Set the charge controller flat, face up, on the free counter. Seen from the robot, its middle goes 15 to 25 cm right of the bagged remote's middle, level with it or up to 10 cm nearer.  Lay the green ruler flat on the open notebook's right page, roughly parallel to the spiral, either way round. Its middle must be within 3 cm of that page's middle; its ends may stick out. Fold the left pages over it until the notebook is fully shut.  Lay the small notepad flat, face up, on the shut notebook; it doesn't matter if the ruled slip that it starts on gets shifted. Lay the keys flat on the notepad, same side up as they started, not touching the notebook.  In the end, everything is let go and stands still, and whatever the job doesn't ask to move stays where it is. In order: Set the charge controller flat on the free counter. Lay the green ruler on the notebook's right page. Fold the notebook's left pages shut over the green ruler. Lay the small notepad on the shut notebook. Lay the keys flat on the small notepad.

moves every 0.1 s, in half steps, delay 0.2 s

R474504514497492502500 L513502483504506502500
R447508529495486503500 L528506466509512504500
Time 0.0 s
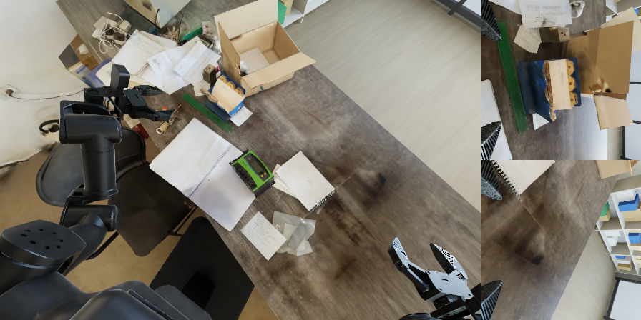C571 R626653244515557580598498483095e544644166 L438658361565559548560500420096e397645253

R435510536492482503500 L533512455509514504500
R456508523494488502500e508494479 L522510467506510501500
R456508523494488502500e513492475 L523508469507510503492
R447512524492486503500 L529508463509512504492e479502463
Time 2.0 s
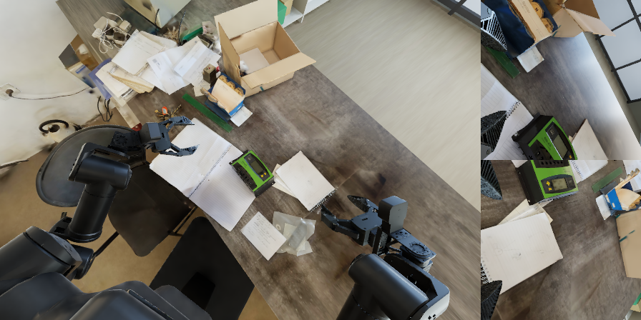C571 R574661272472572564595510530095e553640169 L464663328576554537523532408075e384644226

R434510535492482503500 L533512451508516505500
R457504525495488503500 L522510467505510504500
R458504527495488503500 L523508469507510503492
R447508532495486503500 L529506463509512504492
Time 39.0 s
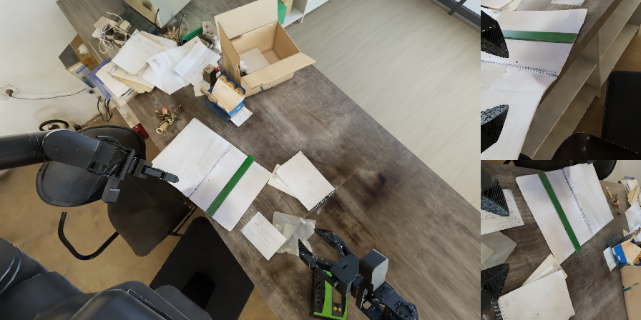C571 R549659245455566560587517546060e557622129 L437685292559580492426558533062e351575263

R471494537507488496494 L464504530494492490506
R462496548508486495494 L459500536490492480506
R452494554510482496500 L442508546489490483505
R471494537506488498500 L465508527494494490500
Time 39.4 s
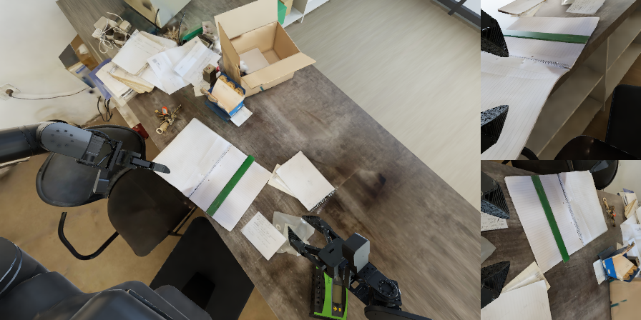C571 R543658252452564560584513553056e560624135 L431684299567574491430567527063e351575263

R470494535505488497494 L465510527494494490500
R459494547508484495494 L460508535489494483500
R452492552510482496500 L449514539490492485500
R469494537508488497500 L465512527495494492500
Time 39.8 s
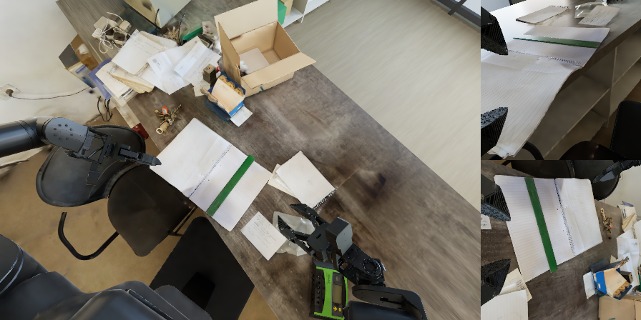C571 R534658262447563557577509563050e564626144 L421684307577563490439577518068e353578267

R474494531506490498494 L470516519496494493500
R475496528504490500494 L476516518494496490500
R474494526506490498500 L474522514493496493500
R479494523505492497500 L480518510496496493500
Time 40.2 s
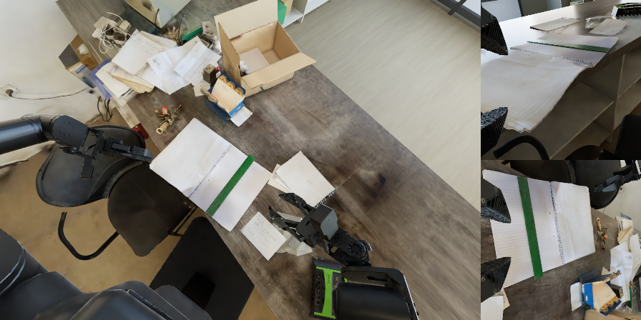C571 R527657269443561554571504570044e566627152 L414686313583555491446583511068e356583272

R483496518503494498500 L484514508
R486496516503494501500e494510520 L487512506498498497500
R489498512e494510516 L490508506
R490498514503496501500 L490510504496500498500
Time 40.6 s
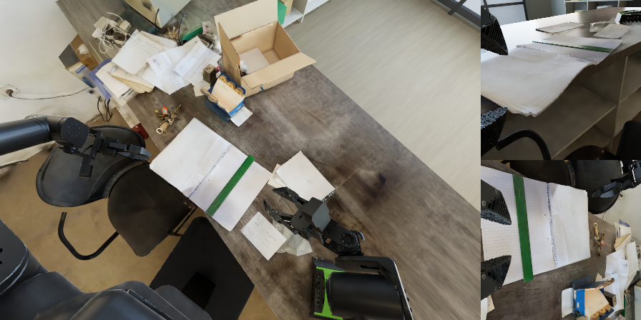C571 R523657272441561553567501574041e566628157 L411688315586551492450586507068e360587275

R491498513 L493508507498500497500
R490498511502496499500 L492510505498498497500
R490498511 L492508503
R495498508 L496506500
